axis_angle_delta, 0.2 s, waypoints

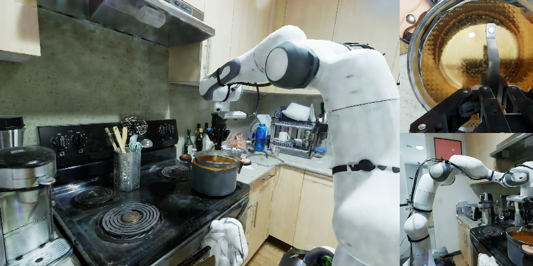R 549 -334 203, -5 2 -100, 32 95 0, 14. Camera 77 464 432, 58 -79 -17, -80 -60 6

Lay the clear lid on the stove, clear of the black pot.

position: 2.2 3.6 6.5; rotation: -0.28 -0.95 0.16 2.7; gripper: 0.0
